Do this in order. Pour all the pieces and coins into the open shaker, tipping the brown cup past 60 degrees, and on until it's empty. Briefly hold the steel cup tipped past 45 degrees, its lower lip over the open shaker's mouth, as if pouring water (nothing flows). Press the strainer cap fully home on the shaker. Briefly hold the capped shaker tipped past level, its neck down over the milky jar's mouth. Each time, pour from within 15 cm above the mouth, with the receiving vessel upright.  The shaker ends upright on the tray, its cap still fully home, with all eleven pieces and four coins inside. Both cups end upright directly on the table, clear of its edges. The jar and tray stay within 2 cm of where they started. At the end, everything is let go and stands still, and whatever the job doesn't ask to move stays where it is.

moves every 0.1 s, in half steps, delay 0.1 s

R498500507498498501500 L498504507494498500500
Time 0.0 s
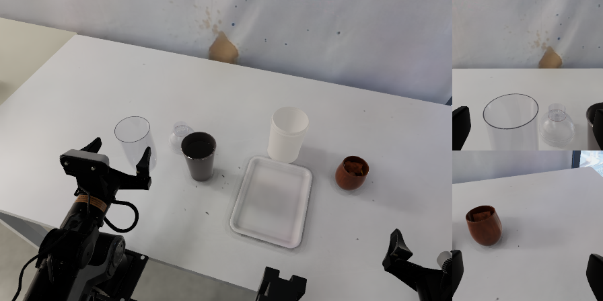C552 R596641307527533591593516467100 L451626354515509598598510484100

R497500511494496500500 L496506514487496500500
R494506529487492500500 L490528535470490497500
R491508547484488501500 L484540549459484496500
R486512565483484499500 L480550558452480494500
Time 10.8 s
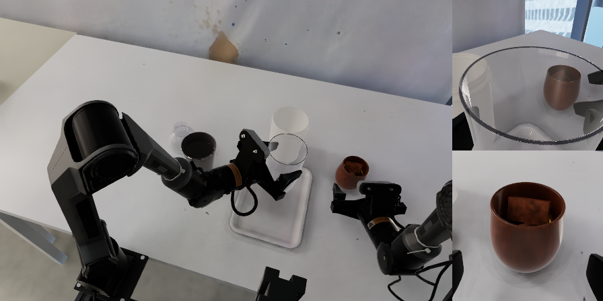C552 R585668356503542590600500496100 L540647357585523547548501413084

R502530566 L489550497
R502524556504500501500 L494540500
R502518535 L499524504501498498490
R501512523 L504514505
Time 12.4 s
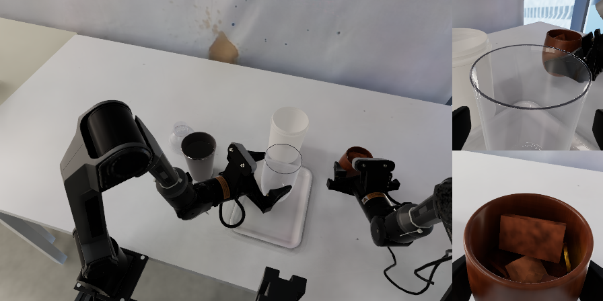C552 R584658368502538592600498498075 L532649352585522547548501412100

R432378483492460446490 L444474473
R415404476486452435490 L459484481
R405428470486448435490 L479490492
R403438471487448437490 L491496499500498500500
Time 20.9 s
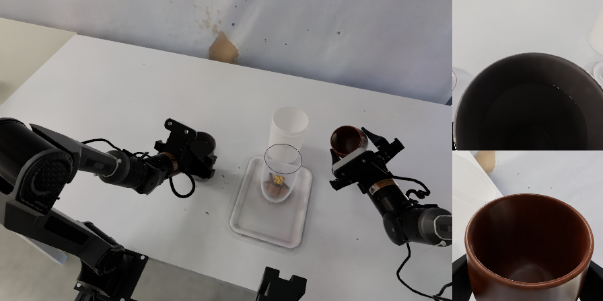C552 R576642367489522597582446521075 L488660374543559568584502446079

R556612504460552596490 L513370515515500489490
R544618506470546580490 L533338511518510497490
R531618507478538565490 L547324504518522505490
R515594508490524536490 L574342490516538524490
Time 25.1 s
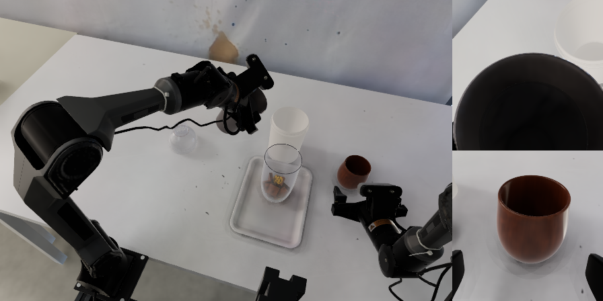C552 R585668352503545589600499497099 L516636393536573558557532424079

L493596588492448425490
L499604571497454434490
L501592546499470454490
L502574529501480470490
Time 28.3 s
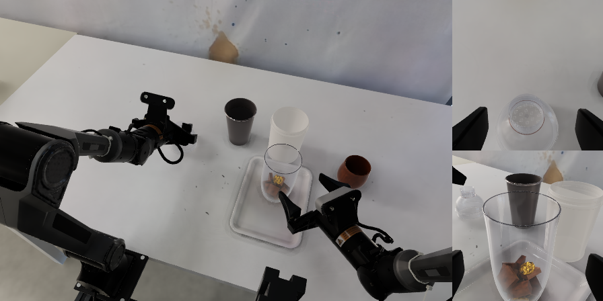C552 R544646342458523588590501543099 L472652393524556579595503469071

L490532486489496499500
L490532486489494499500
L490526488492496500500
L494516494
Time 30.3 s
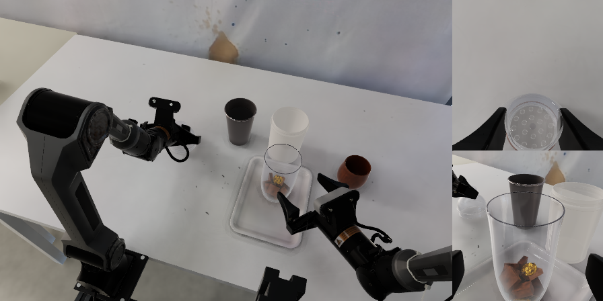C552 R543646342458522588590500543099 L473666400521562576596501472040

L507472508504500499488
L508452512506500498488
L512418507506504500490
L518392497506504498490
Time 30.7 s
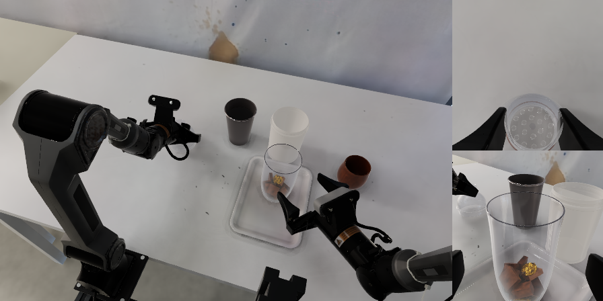C552 R543646342458522588590500543099 L473661401521561576596501472040

L539372471502514501490
L561364448501522502490
L580370425499532502490
L589380414499536502490
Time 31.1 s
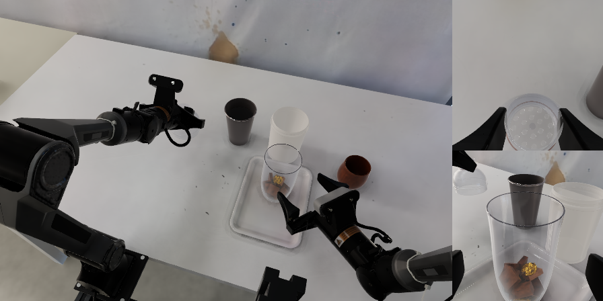C552 R543646342458522588590500543099 L481641395528560575593502463040

L599392405501542502490
L603398399500544500490
L607404398501546498490
L611410397501546498490
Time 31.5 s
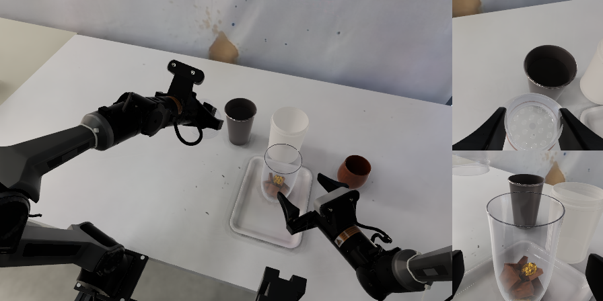C552 R543646342458522588590500543099 L497625379544561565582503442040

L619424397501548498490
L624438399499548498490
L631458410499546498490
L639478422500544500490
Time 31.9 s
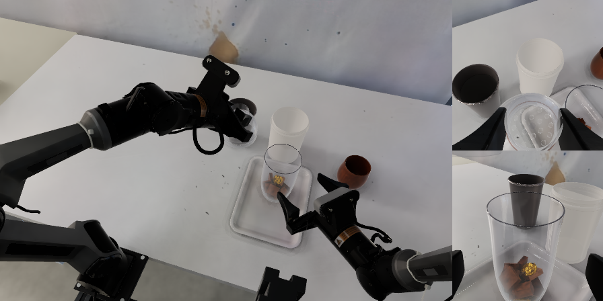C552 R543646342458522588590500543099 L518615363562561550563501422040

L627506451500532500490
L612526476502522499490
L577528497503512497490
L548522506503506497490
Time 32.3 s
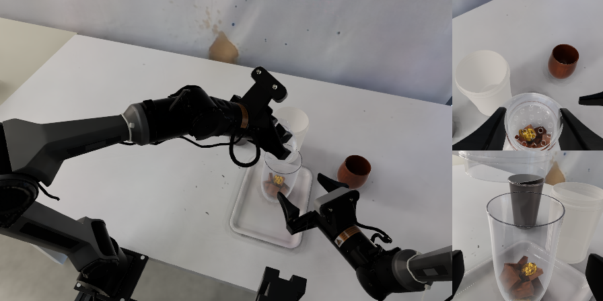C552 R543646342458522588590500543099 L536621357567563540551501414040

L525502505503504497490
L515492500503502497490
L510486497503502495490
L510482497503502495490
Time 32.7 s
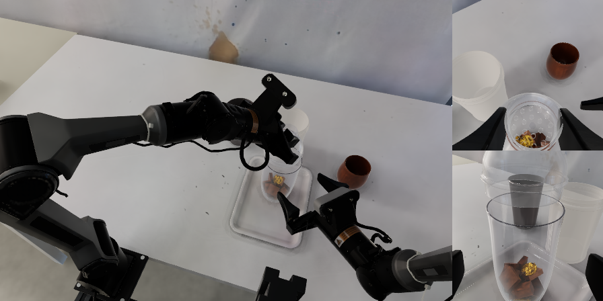C552 R543646342458522588590500543099 L538623358567563540550501414041

L510484497503502495490
L510484497
L508486498
L506490498
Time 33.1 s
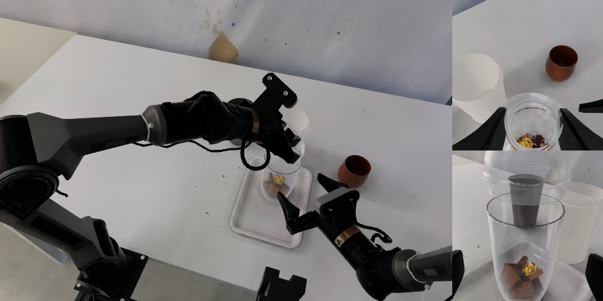C552 R543646342458522588590500543099 L539622358568562540550501413041

L502494499
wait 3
L501504498501502502490
L501512496500502506490
L498522492498502507490
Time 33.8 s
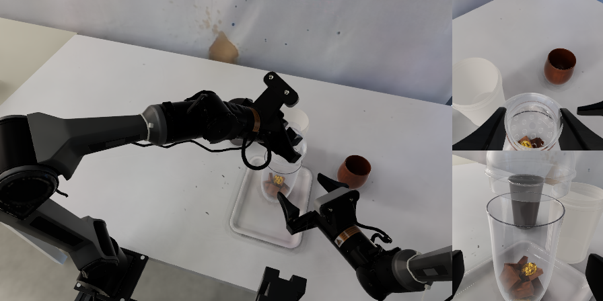C552 R543646342458522588590500543099 L539622357568561540549502413041

L493534492498500507490
L492540494498500507490
L491542499498500507490
L494538500498500507490
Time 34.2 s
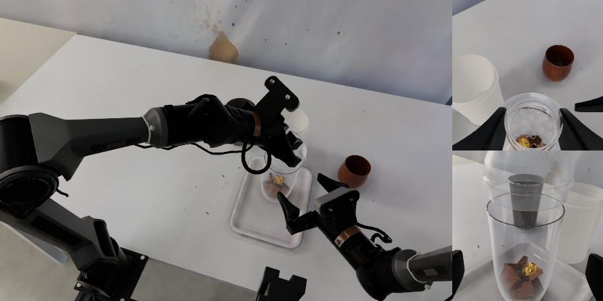C552 R543646342458522588590500543099 L539624356568562539549502413041

L494536500
L494538500
L494540500
L494540500
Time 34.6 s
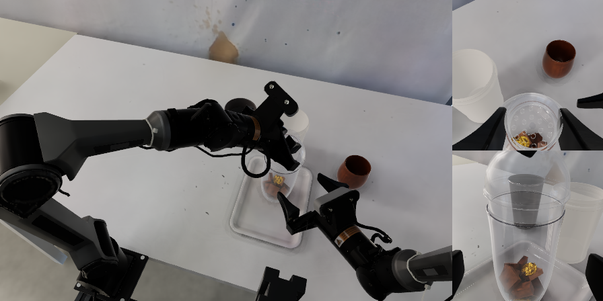C552 R543646342458522588590500543099 L539627356568563539548502413041

L492540500497500505490
L491536499498500507490
L491532499496500507490
L491528499496498507490
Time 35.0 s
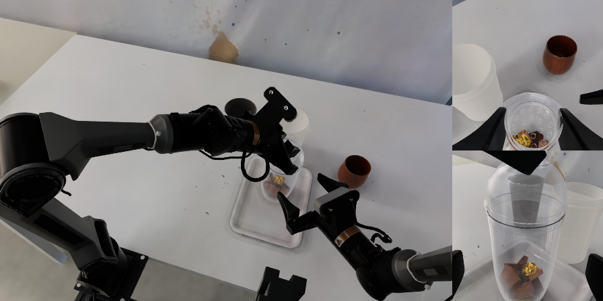C552 R543646342458522588590500543099 L539630356568563539548502412041

L489528499496498507490
L492524500498498507490
L494518500
L494518500
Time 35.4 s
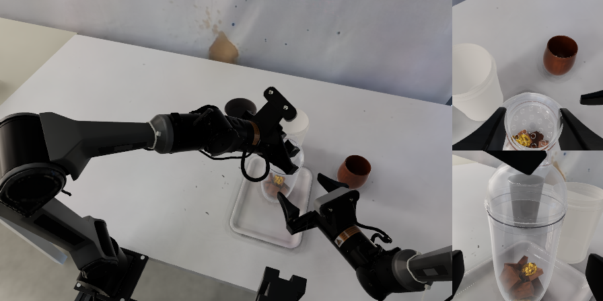C552 R543646342458522588590500543099 L539630356567563539549502413041

L495518497
L495518497
L495518497
L493518498
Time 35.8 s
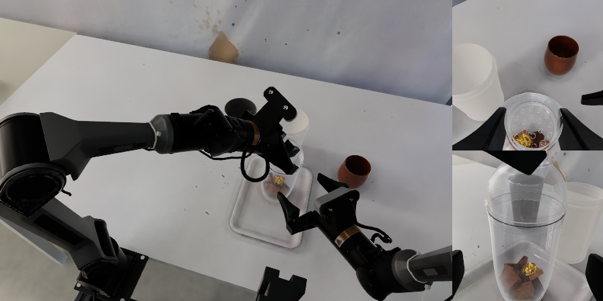C552 R543646342458522588590500543099 L539630356567563539549502413041

L493518498
L495518497
L495516497
L495516497
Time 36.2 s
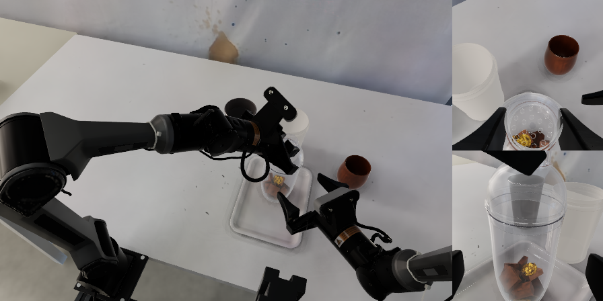C552 R543646342458522588590500543099 L539630356567563539549503413041

L495514497
L495514497
L496514499
L496512499
L496512499
L496510499
L496508499
L498506499
L498506499
L498506499
L498504499
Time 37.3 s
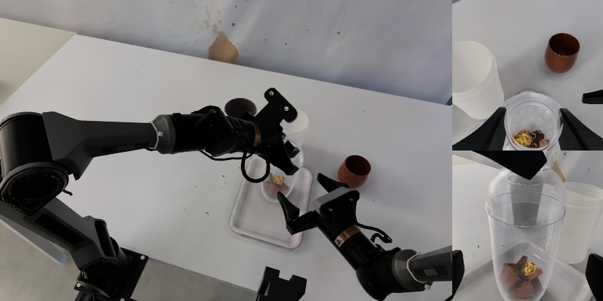C552 R543646342458522588590500543099 L539631356566564539549502413041

L498502499
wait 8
R493508512498500499500 L500496500501500498490
R487516525495500497500 L501492502503500495490
R473540548490500495500 L502486501503500495531
R465560565486502494500 L505482503502500493531
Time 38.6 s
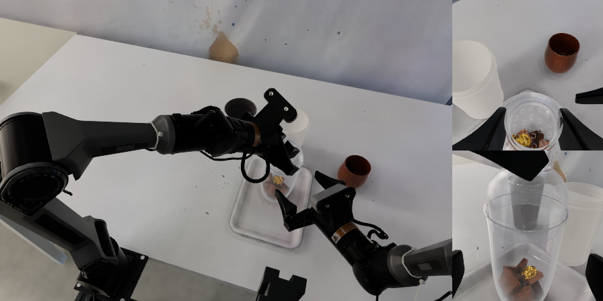C552 R542647345457523588590500544099 L539631356566564539549502413045

R467562569488502493500 L507474504503500491521
R473554563490502495500 L515460508506500486500
R482538550493502496500 L515436508507500481500
R485530540494502495500 L510424505507498481500
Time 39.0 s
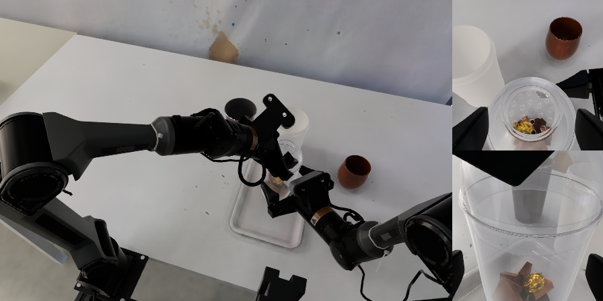C552 R535657356458530586590500544099 L537634355563568537547504412070

R491520526 L483412493505496482500
R495516518 L460400485505494482500
R502510506 L429388499508488479500
R506508498495502497500 L405386517511480476500
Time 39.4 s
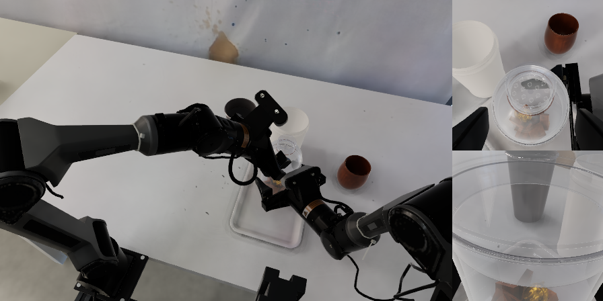C552 R533660360458531585590500544099 L528628351562569537548504413070

R507506496496502499473 L387396547517468472500
R508506498498502499473 L381406563520460471500
R506502498498502499485 L380418579524454470500
R505502496498500499489 L378424587527450471500
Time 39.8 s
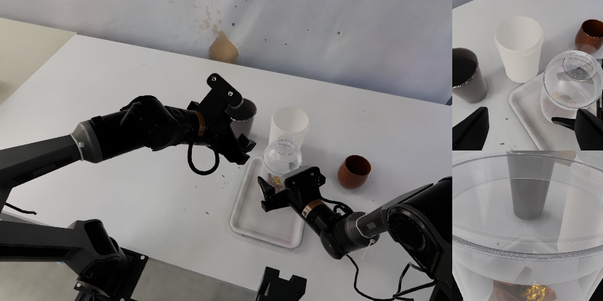C552 R533660360458532585590500544084 L507620359556564552565505424070

R501472502502500501489 L390428586529452472500
R498444507507500504489 L404428582532456474500
R497406511512502507490 L436430564528468475500
R495372516517502509490 L459430550527476477500
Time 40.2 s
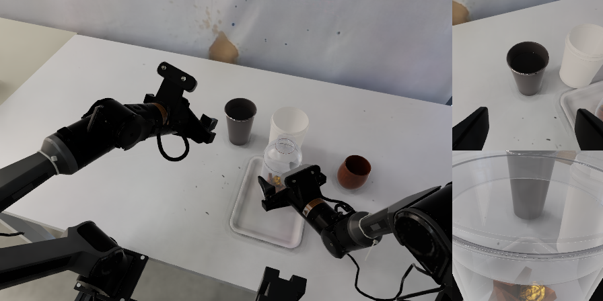C552 R533656359459533585590500544084 L488619371543558569582506444070

R496344516517502509490 L485428534525486480500
R499332509515502508490 L497426526523492480500
R531342507513508500490 L505428522522496483500
R563358508508516493490 L506430519522498483500
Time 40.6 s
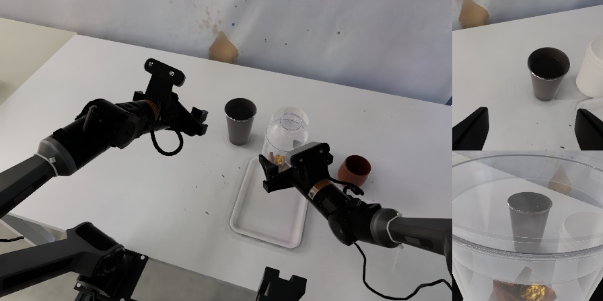C552 R533633361458526587590500544084 L486618373541556572585506447070

R606384524508528485490 L507432517522498483500
R630402536509536483490 L507430517522498483500
R642430559515540481490 L507430517522498483500
R640450576519542480490 L507432517522498483500
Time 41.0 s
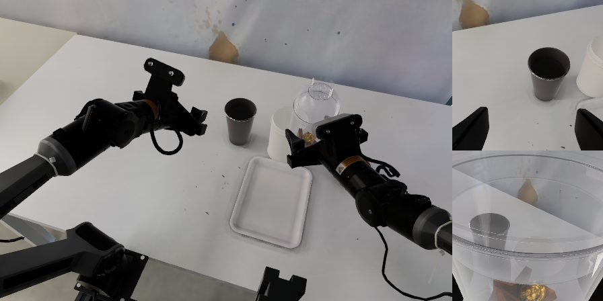C552 R551620366476528593595489528084 L486617373541555572585506447070

R632468596526542475490 L507440517518498484500
R625480608530544470490 L505456511514498490500
R619498610533546458490 L504476505507498496500
R618510604532548448490 L501490502
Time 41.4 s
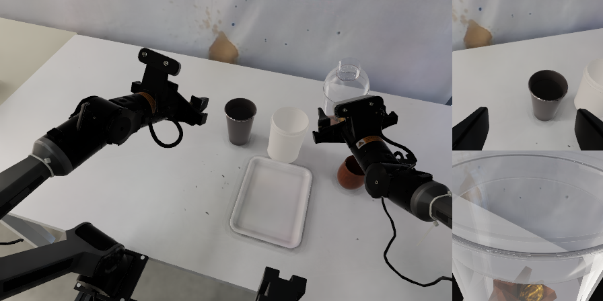C552 R570622383501521598596471505084 L486610375544547577586504449070

R607524584523546447490
R596532569516546451490
R572522543512536463490
R555508523511526474490
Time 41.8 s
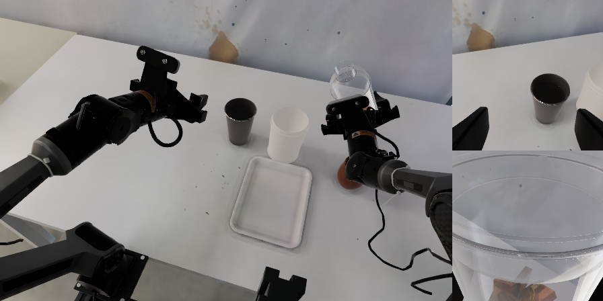C552 R584634395527513595583446484084 L486610376543546577586505449070

R534486508510516486490
R520470504512508492490
R516464504513506496490
R513464502514504498490
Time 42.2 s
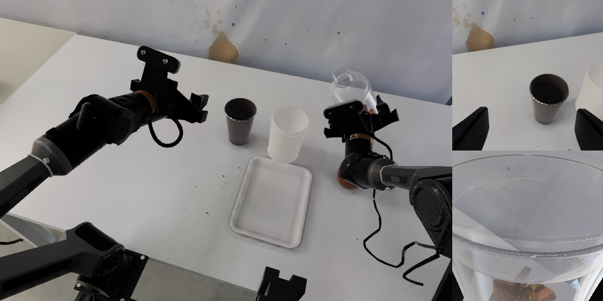C552 R587637396531512594579441481084 L486609376543546577586505449070

R511464503512504498490
R511466503512504498490
R509470503510504499490
R506478500508502500490
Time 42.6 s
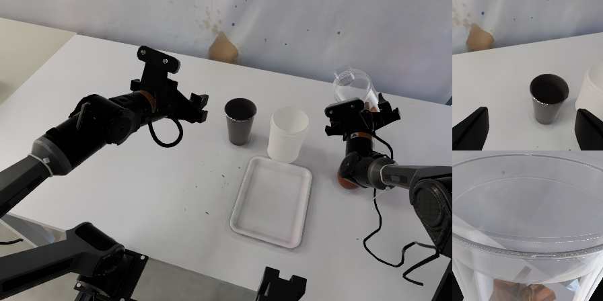C552 R588635396533509594578441478084 L486609376543546577586505449070

R504486499
R502492499
R500496500
hold
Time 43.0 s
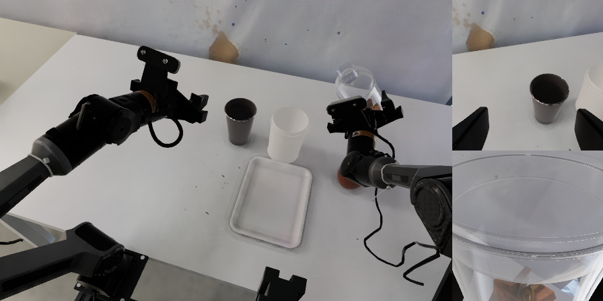C552 R589633396534506594578442476084 L486610376543546577586505449070

hold
hold
hold
hold
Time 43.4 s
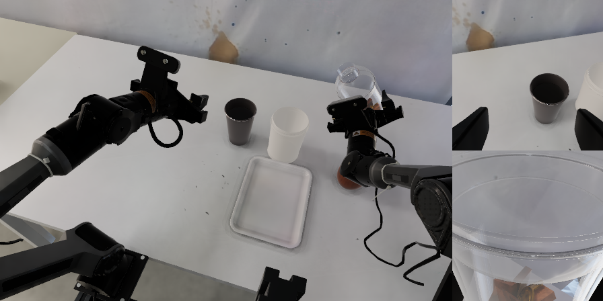C552 R589632396533506594578442476084 L486610376543546577586505449070

hold
R498510499495500489490
R497518497491498478490
R491524497485498452490
R486530496481496432490
R479524498481494418490
R473512502483494411490
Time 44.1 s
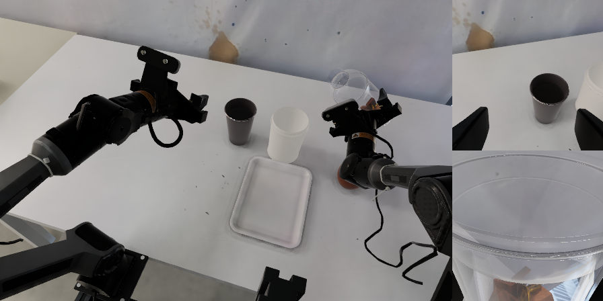C552 R588634396533502594557420481084 L486610376543546577586505449070

R467478508492494412490
R462448512501494416490
R459436510505494421490
R459434508508494424490
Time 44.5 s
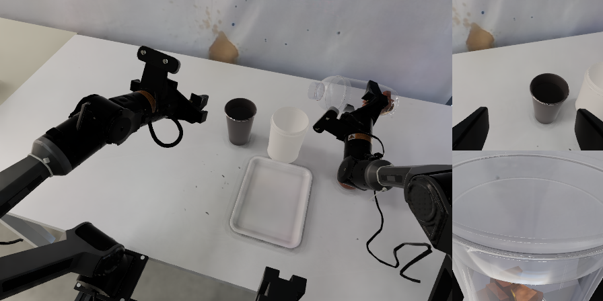C552 R584629397528491596520403485084 L486610376543546577586505449070

R457442505506494429490
R457450503505496434490
R463466501504496446490
R469478501504498457490
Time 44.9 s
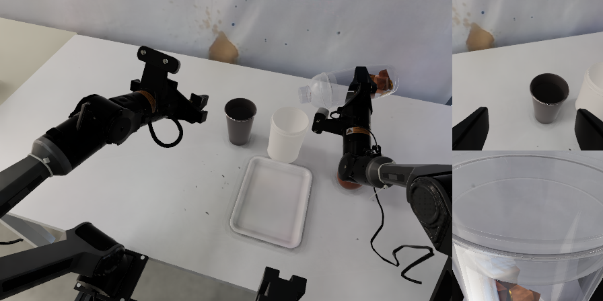C552 R578620398517478596480404482084 L486610376543546577586505449070

R477492501501498475490
R485502500498498486490
R492506500498500494490
R492506500
